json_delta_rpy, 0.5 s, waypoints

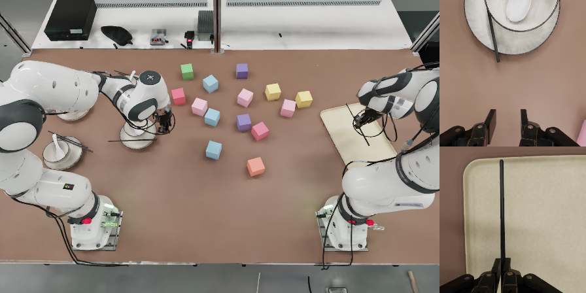R 386 -664 104, 1 8 -100, 24 -97 -8, 6. L 359 228 129, 5 1 -100, 99 -14 5, 32. Camera -242 -7 1119, 45 0 -89, 0 -100 0

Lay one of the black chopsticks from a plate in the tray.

{"right": {"position": {"x": -7.7, "y": -61.2, "z": -50.4}, "rotation": {"roll": -4.7, "pitch": 0.5, "yaw": 1.5}, "grip": 0.00}, "left": {"position": {"x": -4.6, "y": 45.2, "z": 2.3}, "rotation": {"roll": -0.7, "pitch": 2.5, "yaw": 10.4}}}
